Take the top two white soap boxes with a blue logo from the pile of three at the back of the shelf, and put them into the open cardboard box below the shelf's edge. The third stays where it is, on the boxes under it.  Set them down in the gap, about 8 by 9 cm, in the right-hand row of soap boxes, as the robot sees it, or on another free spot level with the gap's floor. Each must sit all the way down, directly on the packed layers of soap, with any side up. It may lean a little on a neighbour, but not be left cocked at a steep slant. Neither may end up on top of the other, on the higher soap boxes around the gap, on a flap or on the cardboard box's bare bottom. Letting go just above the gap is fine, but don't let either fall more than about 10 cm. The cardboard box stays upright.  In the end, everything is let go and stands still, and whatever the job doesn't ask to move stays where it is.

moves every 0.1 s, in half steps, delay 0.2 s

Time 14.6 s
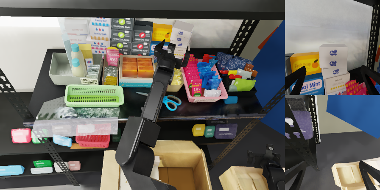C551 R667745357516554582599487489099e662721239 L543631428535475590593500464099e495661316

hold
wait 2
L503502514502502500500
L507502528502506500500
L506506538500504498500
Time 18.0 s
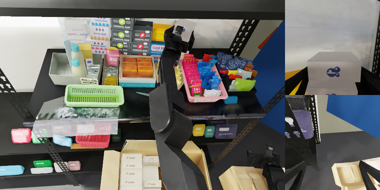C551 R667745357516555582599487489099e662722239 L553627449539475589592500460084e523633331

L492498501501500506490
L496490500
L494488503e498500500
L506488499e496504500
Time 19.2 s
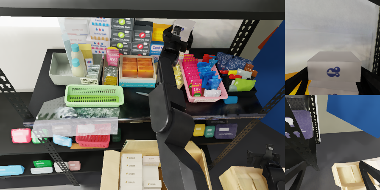C551 R667745357516554582599487489099e662721239 L552626449539473588591500460084e523632331

Le498496500
L502518500497500516490
L494506501
L494500501
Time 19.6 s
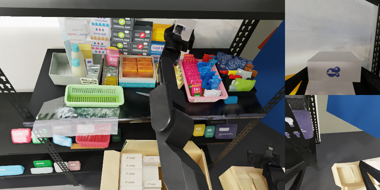C551 R667745357517554582599487489099e662721239 L553625449540473588591500459084e523632331

hold
hold
hold
hold
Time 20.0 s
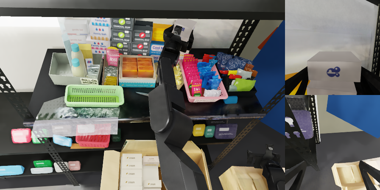C551 R667745357517554582599487489099e662721239 L553626449540473588591500459084e523632331

hold
L500494500
L500492500
L504492498
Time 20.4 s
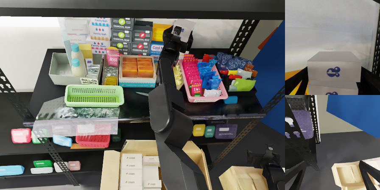C551 R667745357517554582599487489099e662721239 L552627449539475588591500459084e523632331

L502492500
L504492498
hold
hold
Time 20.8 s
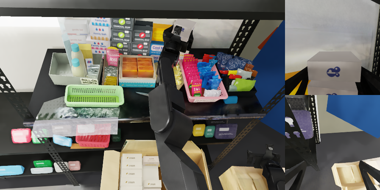C551 R667745357517554582599487489099e662721239 L552626449539474588591500459084e523632331

hold
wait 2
L492484479
L484470457
L483468425504504500490
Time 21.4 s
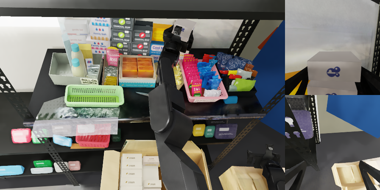C551 R667745357517554582599487489099e662721239 L552626449538476589592500460084e521634330

L487474409500504502490
L497468404500508504490
L499472402499510506490
L493480408497508506490
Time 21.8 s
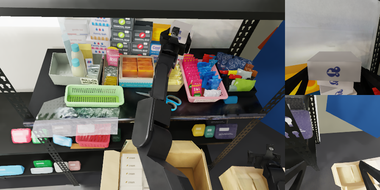C551 R668745356517554582598487489099e662721239 L548625440537482591593500462084e507649325

L488492415494506505490
L495496444498506502490
L491504447494506505490
L482516437487506507490
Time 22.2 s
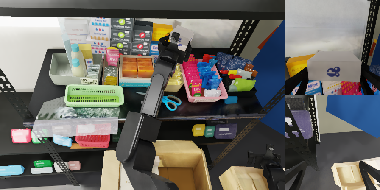C551 R668745356517554582598487489099e662721239 L545624425541488591591501459084e494658317

L473516422489506511490
L477510450495504507490
L485504449494506505490
L484514439486506505490
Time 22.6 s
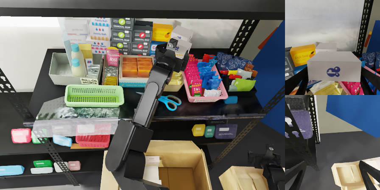C551 R668745356517554582598487489099e662721239 L541627415544499590590503456084e486661310

L475522424485506511490
L479510452493504507490
L483504451495504507490
L482516439487506507490
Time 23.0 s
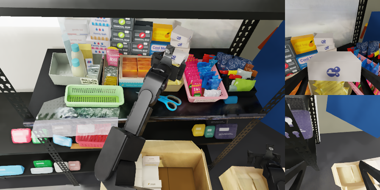C551 R667745356517554582598487489099e662721239 L538631404547510588588503452084e479662303

L475522424485506511490
L477510452493502507490
L485508451493504507490
L484520439487506507490
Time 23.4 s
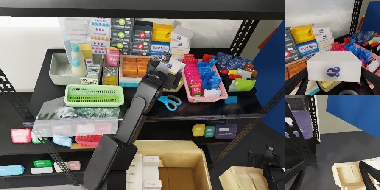C551 R667745357517554582599487489099e662721239 L534634394549521585586503450084e472661296

L475528426485506511490
L479514452491502507490
L490514453493500507490
L490526441487502507490
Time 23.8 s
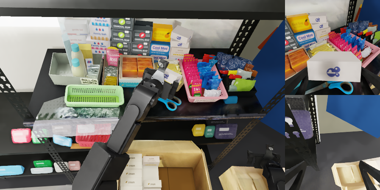C551 R667745357517554582599487489099e662721239 L530638384550531581584502447084e466659288

L487536425483504512490
L486518453491500507490
L494518454493500507490
L495532442487498507490
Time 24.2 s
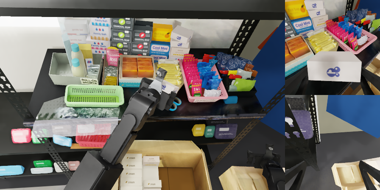C551 R667745357517554582599487489099e662721239 L527643374549541577584501446084e461657281

L493546426483498512490
L496524452491500507490
L502524454491500507490
L499536446487494507490
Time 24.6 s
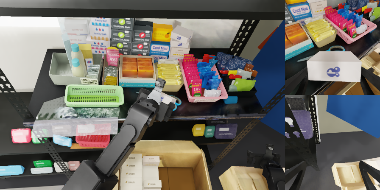C551 R667745357517554582599487489099e662721239 L525649364545550574585500448084e457654274

L502550430483496510490
L506530451491500507490
L506530455493498507490
L503540449489492507490
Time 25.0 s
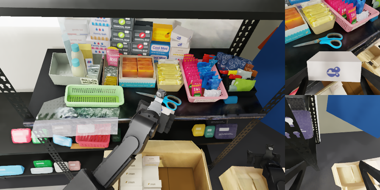C551 R667745357517554582599487489099e662721239 L525656355540558571587499451084e454651268

L506554433483492512490
L510534453489498507490
L512538455489498507490
L504550451487490509490
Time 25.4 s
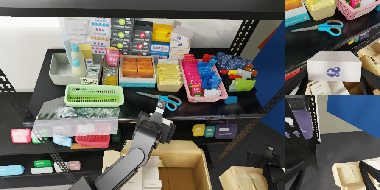C551 R667745357517554582599487489099e662721239 L525662347533565569591499458084e452649265

L510566437483492510490
L514544453486500505490
L510544459487498507490
L502554462485488507490
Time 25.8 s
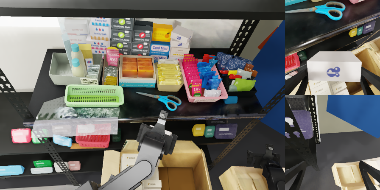C551 R667745357517554582599487489099e662721239 L525671339525572565593499464084e452650264

L515572448480490506490
L521548462488498503490
L519552468486496501490
L508564475484486505490
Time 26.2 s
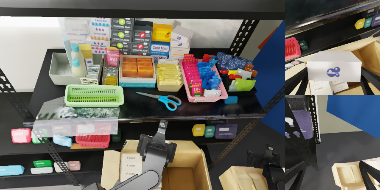C551 R667745357517554582599487489099e662721239 L524680333515578561596502473084e454652266

L519584468478488504490
L520582482482486504490
L510578495484482505490
L508578499482482504490e531526547
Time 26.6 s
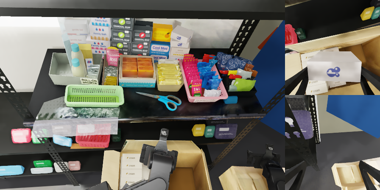C551 R667745357517554582599487489099e662721239 L525692329506583555598504483084e457659272

L503548506490488503490e520502538
L501532508494490505490
L501534506494488505490
L507540505492492503490
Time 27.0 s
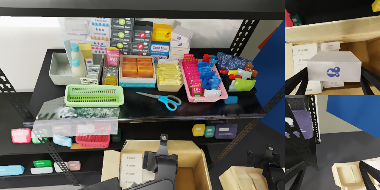C551 R667745357517554582599487489099e662721239 L526704329499588548600505493084e462664279

L503530506494492503490
L499522506496492502490e510492523
L502520504496494502490e510488525
L501512506
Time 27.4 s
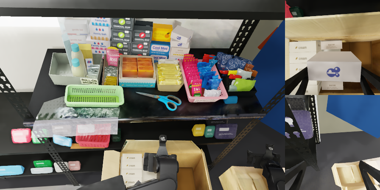C551 R667745357517554582599487489099e662721239 L527710329494590544600507499084e465667282

L501516506498496502490
L500518504496494500490
L502518504496494500490
L502512502e507494513
